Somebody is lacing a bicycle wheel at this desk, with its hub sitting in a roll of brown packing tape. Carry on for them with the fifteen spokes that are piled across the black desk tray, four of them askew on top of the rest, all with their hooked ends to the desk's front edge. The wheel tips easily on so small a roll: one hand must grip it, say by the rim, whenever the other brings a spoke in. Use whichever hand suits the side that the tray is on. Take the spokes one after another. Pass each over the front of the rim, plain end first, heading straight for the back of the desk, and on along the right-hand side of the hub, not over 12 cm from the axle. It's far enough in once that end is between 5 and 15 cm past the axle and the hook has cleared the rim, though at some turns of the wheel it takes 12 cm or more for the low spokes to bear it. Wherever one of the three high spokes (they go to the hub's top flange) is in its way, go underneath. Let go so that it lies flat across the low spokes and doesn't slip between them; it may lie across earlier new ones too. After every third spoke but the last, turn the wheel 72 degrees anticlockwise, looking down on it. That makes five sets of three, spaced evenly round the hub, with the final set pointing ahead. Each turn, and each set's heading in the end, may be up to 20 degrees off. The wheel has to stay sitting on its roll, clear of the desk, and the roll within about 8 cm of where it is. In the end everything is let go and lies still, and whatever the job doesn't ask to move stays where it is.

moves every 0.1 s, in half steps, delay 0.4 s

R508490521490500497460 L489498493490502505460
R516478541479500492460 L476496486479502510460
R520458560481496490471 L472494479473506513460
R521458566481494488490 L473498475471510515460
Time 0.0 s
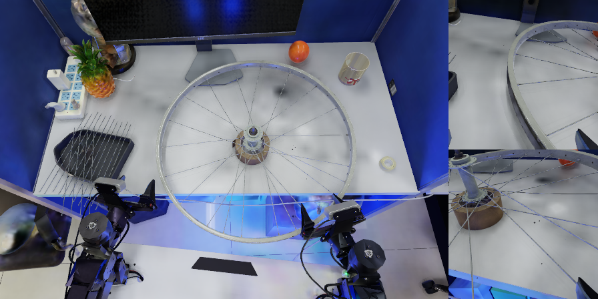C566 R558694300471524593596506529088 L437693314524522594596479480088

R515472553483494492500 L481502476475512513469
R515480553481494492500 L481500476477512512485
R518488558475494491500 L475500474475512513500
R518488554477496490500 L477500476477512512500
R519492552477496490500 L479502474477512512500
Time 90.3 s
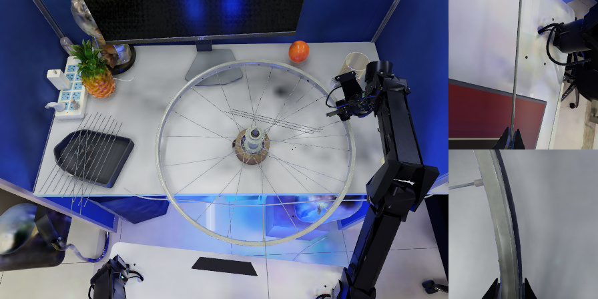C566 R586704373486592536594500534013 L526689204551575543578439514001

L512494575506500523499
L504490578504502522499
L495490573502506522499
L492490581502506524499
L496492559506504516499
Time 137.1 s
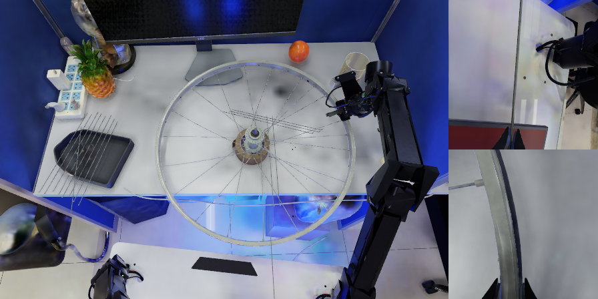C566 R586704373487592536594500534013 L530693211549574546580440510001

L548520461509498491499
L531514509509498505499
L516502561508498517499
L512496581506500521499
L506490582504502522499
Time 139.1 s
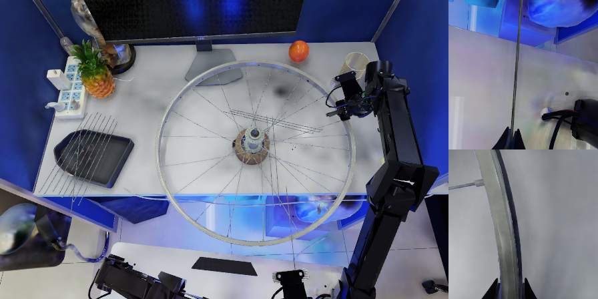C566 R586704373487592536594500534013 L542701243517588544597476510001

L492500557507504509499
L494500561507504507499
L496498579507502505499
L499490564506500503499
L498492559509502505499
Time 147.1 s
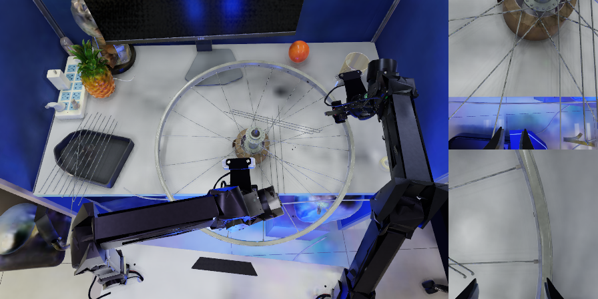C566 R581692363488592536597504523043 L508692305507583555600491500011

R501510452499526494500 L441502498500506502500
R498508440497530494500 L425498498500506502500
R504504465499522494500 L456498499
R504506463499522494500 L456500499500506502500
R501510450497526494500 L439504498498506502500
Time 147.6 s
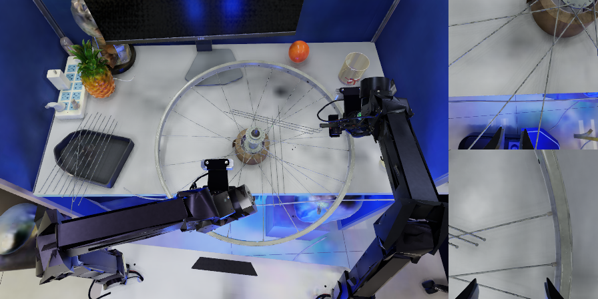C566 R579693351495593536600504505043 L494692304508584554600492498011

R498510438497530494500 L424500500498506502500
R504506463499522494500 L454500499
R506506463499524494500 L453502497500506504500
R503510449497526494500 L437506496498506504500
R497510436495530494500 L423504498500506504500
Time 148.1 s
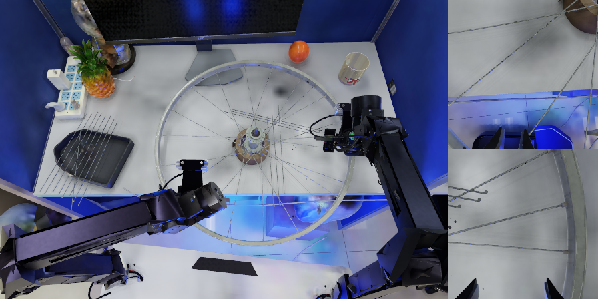C566 R575694338501594535599504487043 L479692304509584553600493495011

R504508459497522492500 L453504497498506504500
R506510457497524492500 L453506495498508504500
R502512445495528492500 L439506496498508502500
R499510434495530494500 L425504496498508504500
R506508457497522492500 L453506495498508504500
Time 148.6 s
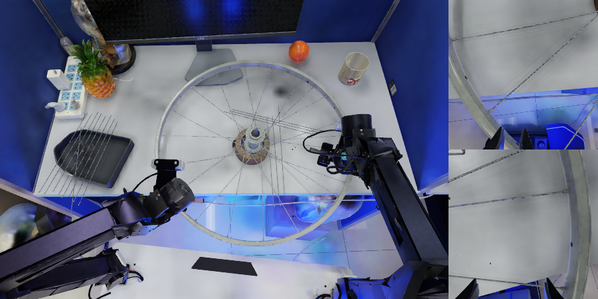C566 R572695327506594533595504470043 L465692304510584553600493493011

R508508457497524492500 L455508495498508504500
R505510447497528492500 L441508496498508502500
R501510434495530492500 L427508495498508504500
R508508457495522492500 L455508495498510504500
R508508457495524492500 L457510494498510504500
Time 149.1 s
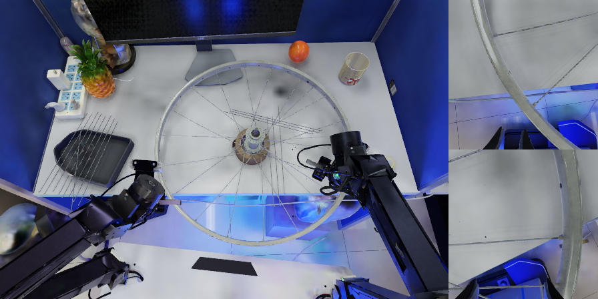C566 R569696315512595530589504454043 L451692303510585552599494490011

R502510445497526490500 L443508496498510502500
R501512432495530490500 L431510493498510502500
R510508457497522490500 L463508494498514502500
R510506463497522490500 L465510494498516502500
R506506457497524490500 L447510495498512500500
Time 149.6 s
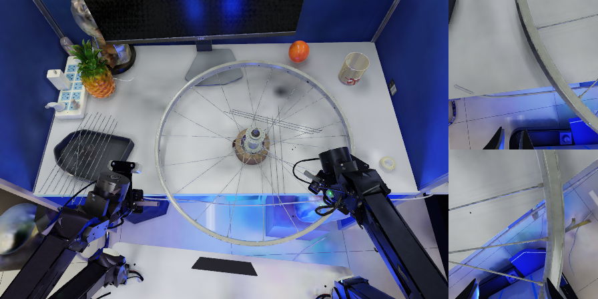C566 R566697304516595525580503439043 L436694303510585552599495489011

R504508445497526490500 L433512495498512502500
R512506463499518490500 L466508498500514500500
R517504486499510490500 L466508500502516500500
R518502500501504490500 L450510499502514500500
R518502500499502490500 L436512499502512502500
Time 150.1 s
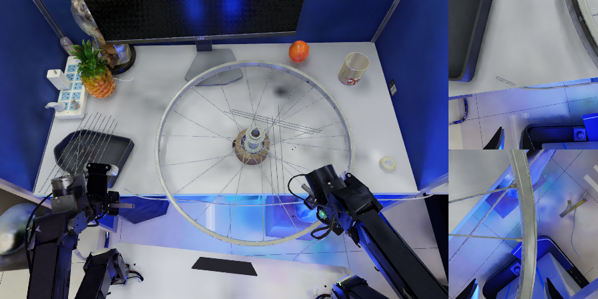C566 R563698292519596520568501427043 L421695302509586551599497487011

R518502500501502490500 L464504504504512502500
R516502500499500490500 L464508504504512502500
R512502501499500492500 L450512503506510499500
R508500501 L442516504506510501500
R504500500 L458510506506512501500
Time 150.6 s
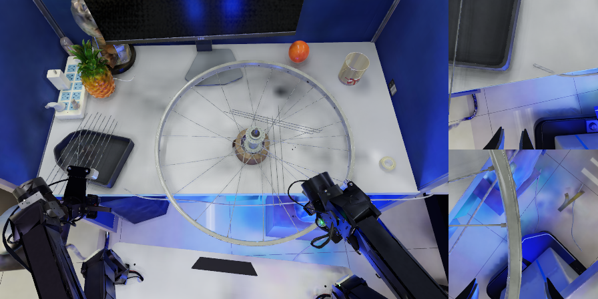C566 R563699289521596518564501423043 L408699300511587548599497483011

L469510507506510501500
L476512504506508501500
L480512504506506501500
L486510505506504499500
L490510505504504498500
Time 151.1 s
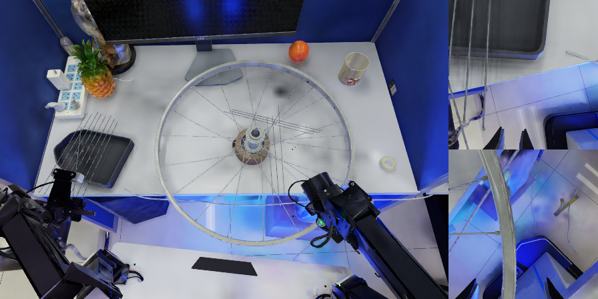C566 R565699289524595518563499423043 L396703299512587547598497479011

L492508505504504498500
L492506505506504499500
L490506505506502499500
L492508505
L497504506
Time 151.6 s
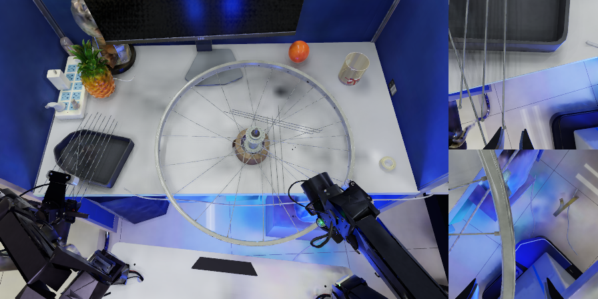C566 R565699289524595518563498423043 L391706299512587547597499477011

L503500506504504498500
L505498506504504498500
L505496506
L505496506
L505496506
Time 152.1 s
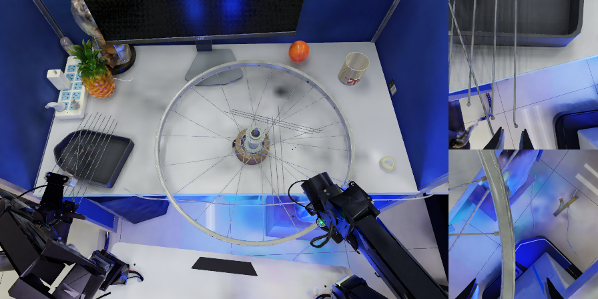C566 R565699289525595518563498423043 L389708299512587547597499476011

L504498504
L502498502
hold
hold
hold
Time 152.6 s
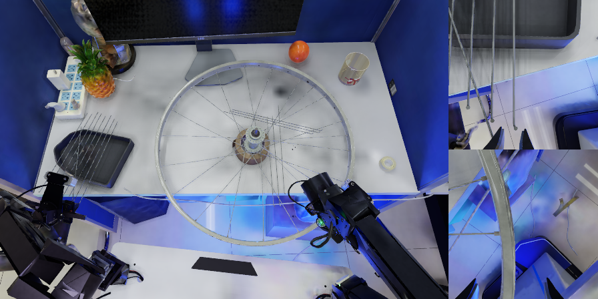C566 R565699289525595518563498423043 L389708299513587548597499475011

R500518502 L503512512
R498532504 L504522522
R497534506 L502524524
R497518508 L499514512
R497514506 L499514508
R497516506 L499516508
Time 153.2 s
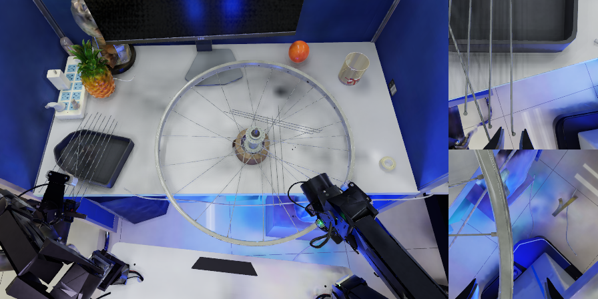C566 R565701288525595517563497423043 L390709301514586548596499474011

R498518504 L497516508
R497516506 L497514508
R499514506 L499514508
R499514506 L499514506
R498514504 L497514506
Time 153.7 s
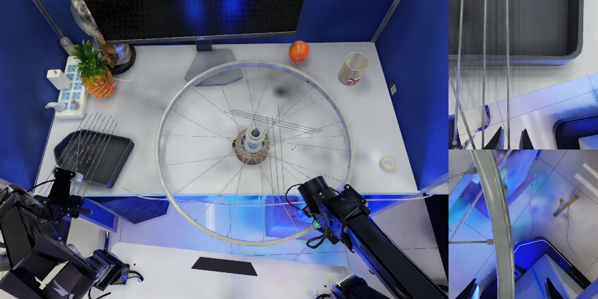C566 R565707289525595517563497423043 L391712304515586549596498474011

R496508504 L496510502
R498502504 L496506500
L496504498
L498504498
L496504498
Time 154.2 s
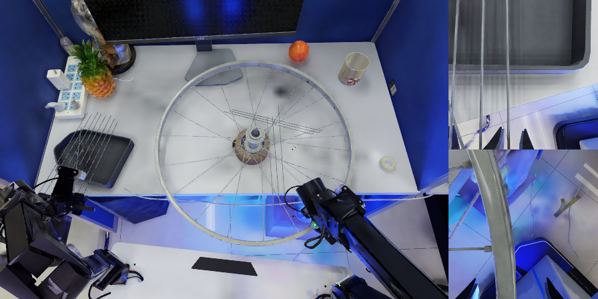C566 R565710289525595518564498423043 L391714307515586549596498474011

L496504498
L498504498
hold
hold
hold
hold
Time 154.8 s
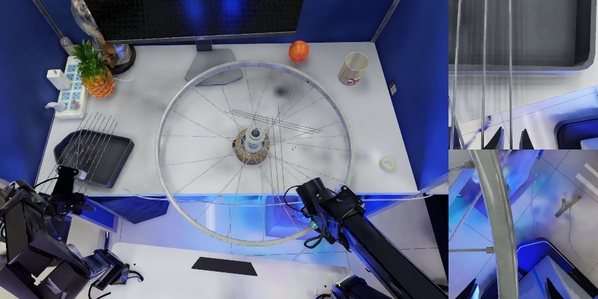C566 R564710289525595518564498423043 L391715307514586548597499474011

R498500500500500500460 L500500500500498500488
R498500500500500500460 L500500500500498500488
R500500500500500500471
R502500498500500498488
R502500498500500498488
R502500498500500498488
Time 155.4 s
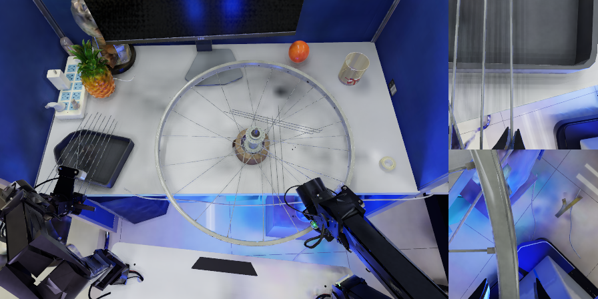C566 R564710290524595518564499423021 L391715307513587548597499475001

L500484500
L500468500
R511498507500496500490 L511448491
R520496516498490500490 L522438482
R531494529498482498490 L518460484
R534492537500476500490 L509486491
R537492546500470500490 L504500496
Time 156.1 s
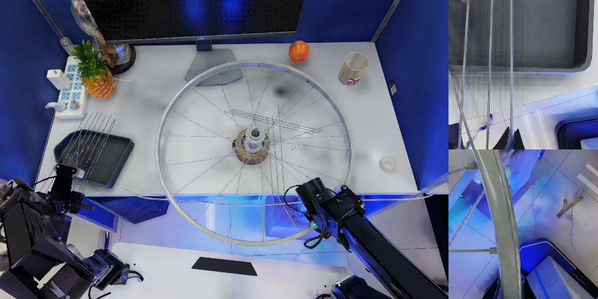C566 R564710290524595519563499423013 L391711307512586549597500475001

R538494554498466500490
R534496561498462502490
R531498563500460502490
R525498566500458504490
R521498568500458504490
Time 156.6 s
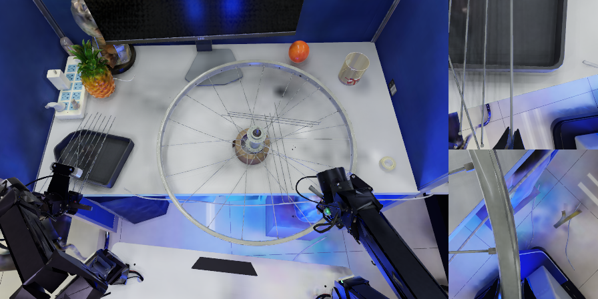C566 R575709299523595521573498432013 L393705304513587548597499476001

R515498569501456506490
R511498569501456506490
R505498572501454506490
R501498572501454506490
R497500573499454508490
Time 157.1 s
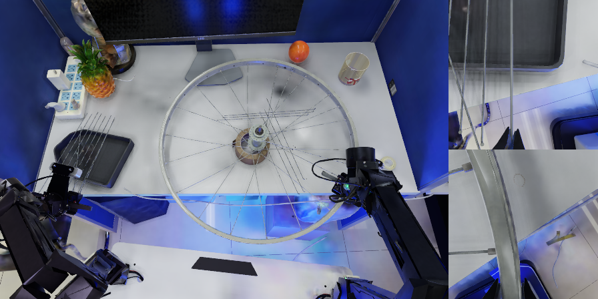C566 R585709313519595525586496449013 L393705304513587548597499476001

R495500573499454508490
R489500571499456508490
R487498570499456508490
R483498570499456508490
R479498569499456508490
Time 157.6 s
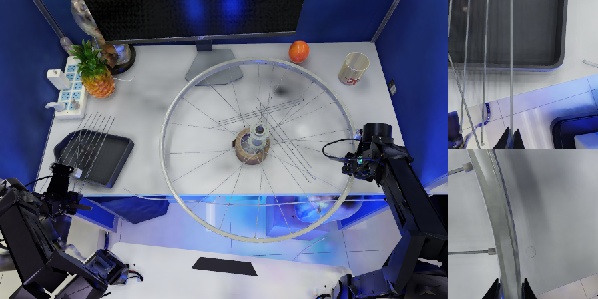C566 R592708330512595528596496471013 L393705304513587548597499476001

R475498569499456508490
R471498567499456508490
R467498568499456508490
R464498560499460508490
R464500538497468508490
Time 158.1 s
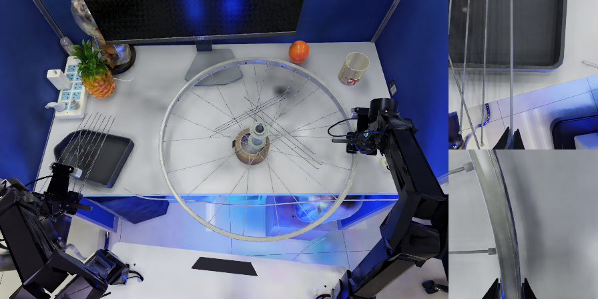C566 R594708348505595529600496495013 L393705304513587548597499476001

R463500528497472508490
R463500528497472508490
R463502528499472508490
R464502522499476508490
R467500511499480508490
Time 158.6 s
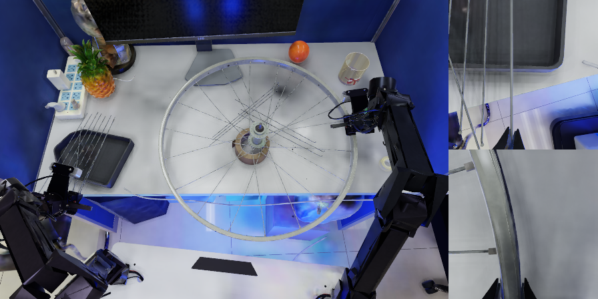C566 R593708361500595530599496513013 L393705304513587548597499476001

R467498507499482506490
R467498509499480506490
R465500512499480506490
R465500512499480508490
R465500510499480506490
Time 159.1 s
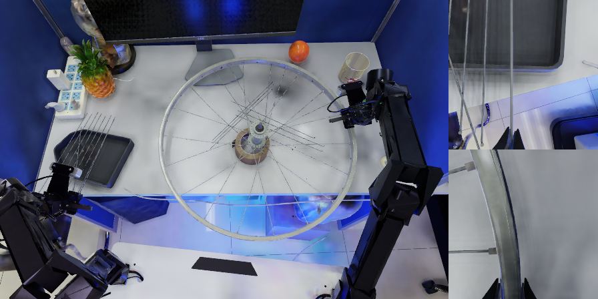C566 R592708367496595529598497521013 L393705304513587548597499476001

R466500505497482506490
R468500501497484506490
R470500497499486506490
R471500493499488506490
R471500495499488506490
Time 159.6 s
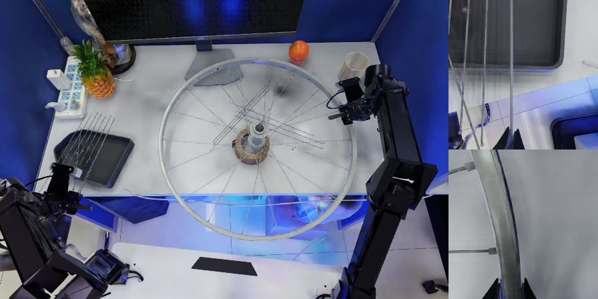C566 R591708370495596529596497526013 L393705304513587548597499476001

R473498495499488506490
R476496496499488506490
R482496498501492506490
R488498499500496504490
R494498501
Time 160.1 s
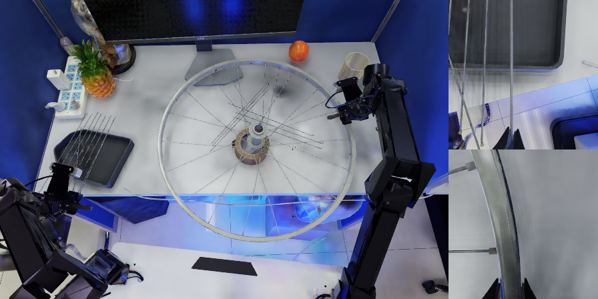C566 R590709370494596528596498528013 L393705304513587548597499476001

R496496500
R496496500
R498496500
R498496500
R498498500
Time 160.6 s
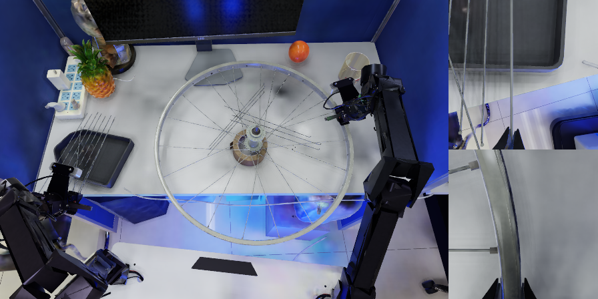C566 R587709370491596527595500532013 L393705304513587548597499476001

R496498500
R496498500
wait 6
L528490497500498498500
L556478494499496494500
L553482490497494492500
L553488486495490492500
L563486483495490492500
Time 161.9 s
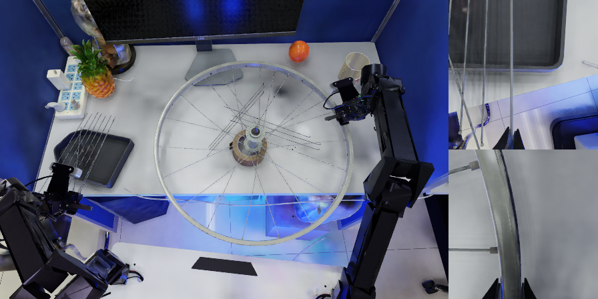C566 R587709370490596527595500533013 L394704304513586549597499476001

L569480483495490490500
L545490485493490493500
L545490483493488495500
L554486482495488494500
L564482479495488492500
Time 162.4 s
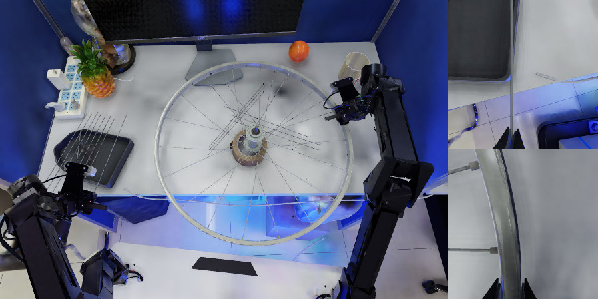C566 R587709370490596527595500533013 L409698303516585550597495477001

L541490486493488495500
L539488486493486495500
L549482483495486494500
L558476480497486492500
L535482488498484496500
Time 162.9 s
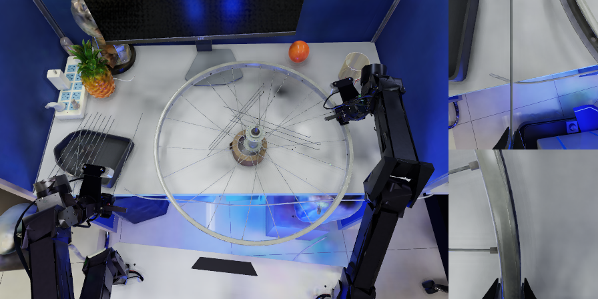C566 R587709370490596527595501532013 L423694300519585549597489480001

L533486487498484496500
L545482483500484496500
L556476480499484492500
L533484491499482494500
L533486489499482494500
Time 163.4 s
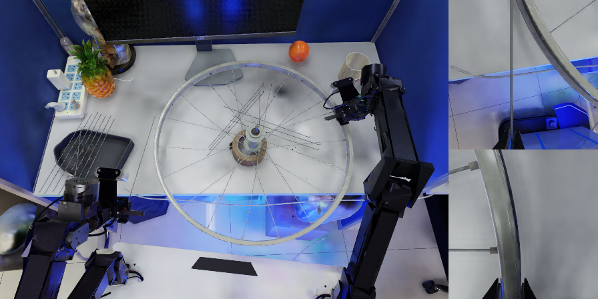C566 R587709370490596527595501532013 L437689295523586546597483484001

L544482481502484496500
L554478476501484494500
L531484491503482494500
L533484487503482494500
L546482477503486494500
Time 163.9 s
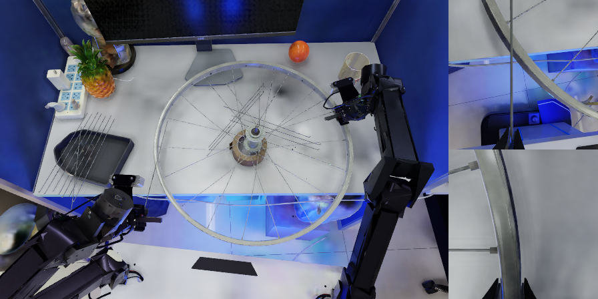C566 R587709370490596527595501532013 L449685289526586545597478487001

L555480472503486490500
L535484486503486492500
L534486482503486492500
L543486473505488491500
L553482466505488489500
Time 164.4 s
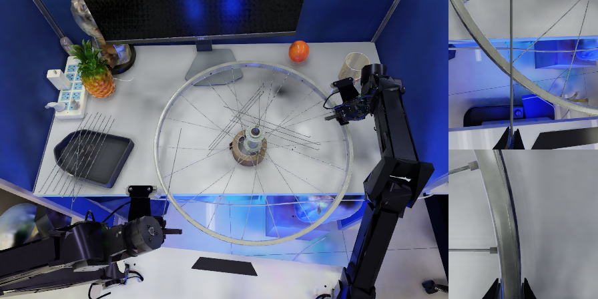C566 R587709370490596527595501532013 L462682281528586543596473491001

L536486482505488491500
L536488480505490491500
L545488471505492489500
L554490462505492489500
L540488478505490489500
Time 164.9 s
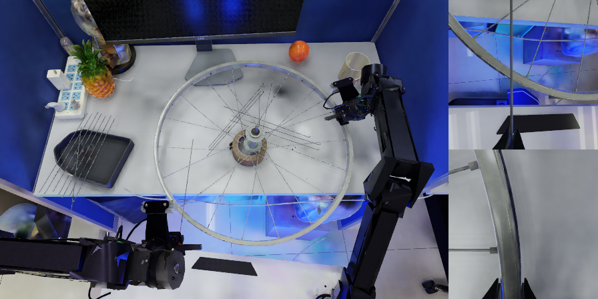C566 R587709370490596527595501532013 L473680272530585543595468496001

L540490476505492489500
L547490467507492487500
L556494458507492487500
L540494476505492487500
L540494476505494487500
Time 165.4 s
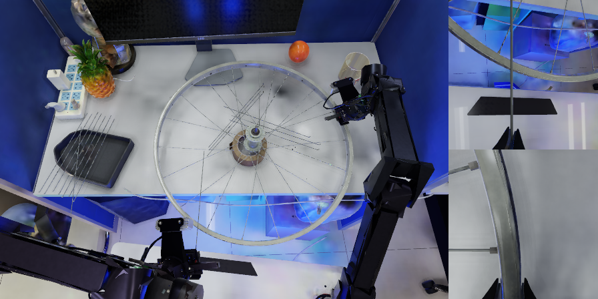C566 R587709370490596527595501532013 L483679263533584543593464500001

L547494465507494487500
L556498454507494487500
L539496472507494489500
L538496474507494489500
L545498465507496487500
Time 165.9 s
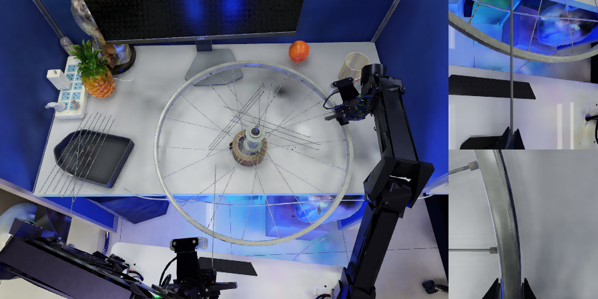C566 R587709370490596527595501532013 L493679253536583543591459502001

L551502452505496487500
L539498470505496487500
L537498472507496487500
L542500463507496487500
L549506451507496487500
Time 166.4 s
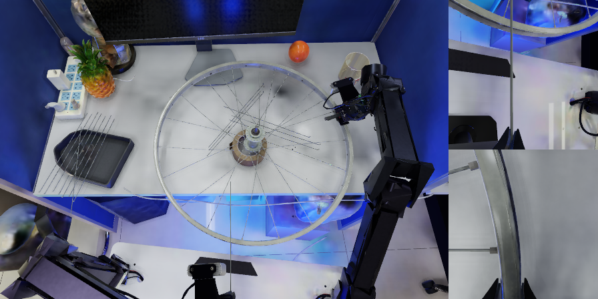C566 R587709370490596527595501532013 L503681241539581544589455503001

L535502468507496489500
L535500470507496489500
L542500461507496487500
L547508453507496487500
L533502468507498489500
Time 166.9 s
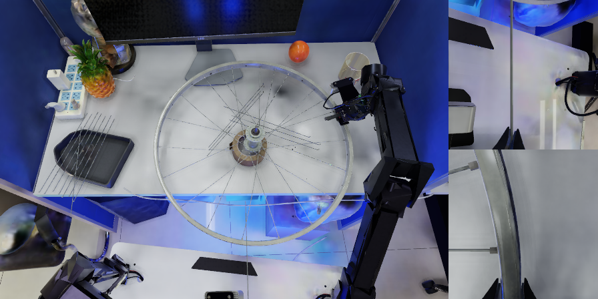C566 R587709370490596527595501532013 L512684230543579544587451504001

L535500470507498489500
L544500461507496487500
L547508453507496487500
L529502469507498491500
L533500472509498491500
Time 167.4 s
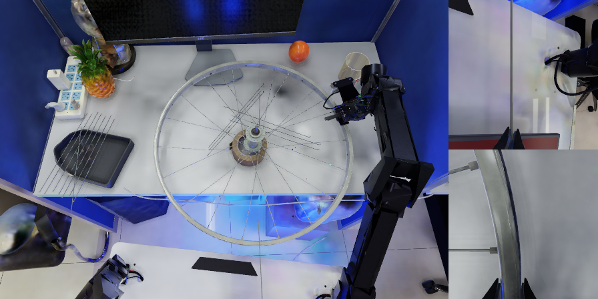C566 R587709370490596527595501532013 L521687219546577544584446504001

L545502467509496491500
L550512459509496491500
L528504477507498493500
L513496529508500501500
L511492567507500509500
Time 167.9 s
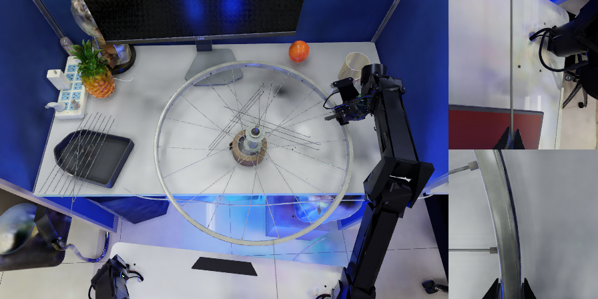C566 R587709370490596527595501532013 L531690208550574545582442505001

L517494585506500516500
L511492583504500516500
L500492578504502518500
L496490579504504518500
L496490559505504512500
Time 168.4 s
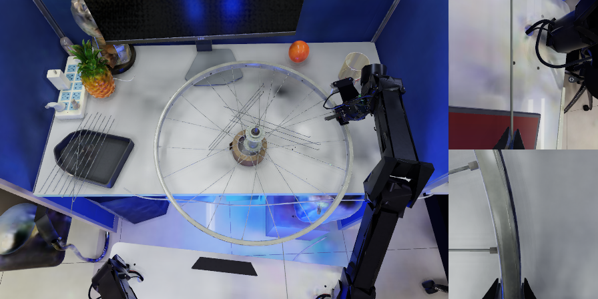C566 R587709370490596527595501532013 L537694209546576546584446504001

L496492559505504512500
L497496567506504516500
L498494583504502518500
L497492565505502512500
L494492559505504512500
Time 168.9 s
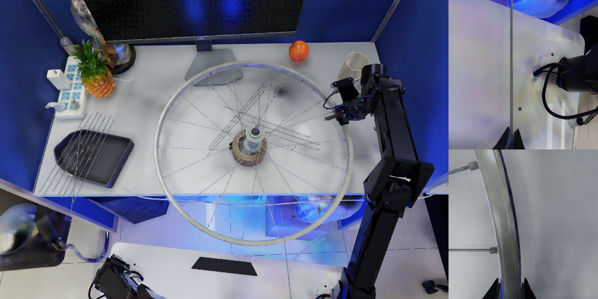C566 R587709370490596527595501532013 L537695227534582545592460504001

L494496563506504516500
L495498583508502519500
L497496565507502513500
L496504557508504515500
L497506565508504519500
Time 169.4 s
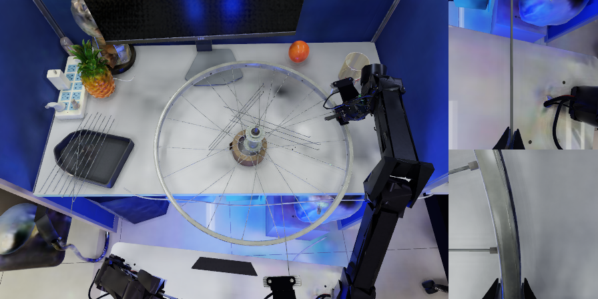C566 R587709370490596527595501532013 L537696241524587544596472503001

L495506583508502521500
L493502565508502515500
L494502557507504513500
L496506563508504515500
L494508581508502517500
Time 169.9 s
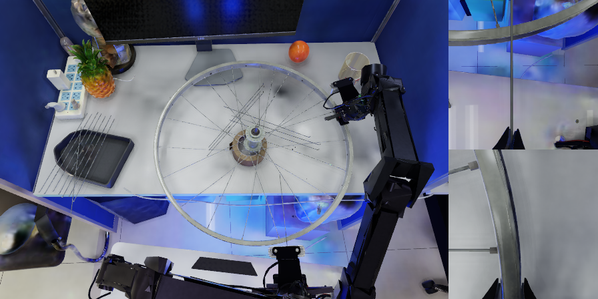C566 R587709370490596527595501532013 L537697255514588545599483503001

L493504565507502513500
L494502559509502509500
L497504565509504509500
L498506583511502509500
L499502566511500505500
